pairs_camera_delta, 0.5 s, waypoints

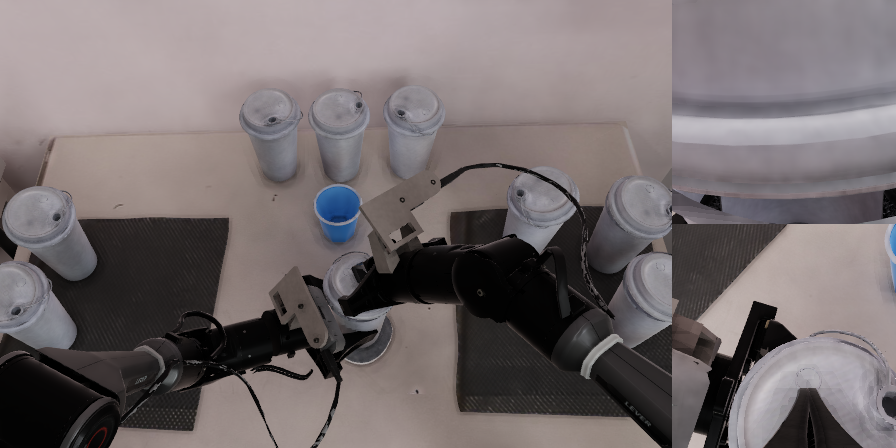R 31 60 736, -51 5 86, 76 -43 48, 0. L 26 118 831, 86 -14 49, 41 77 -49, 69. Camera 848, -3 -51 -86

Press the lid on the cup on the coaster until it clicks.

R: position x=+0 y=+12 z=+24 rotation rx=-0.1 ry=+0.4 rz=+0.5 | L: position x=+0 y=+2 z=+0 rotation rx=-0.1 ry=+0.5 rz=-0.3 grip=-5
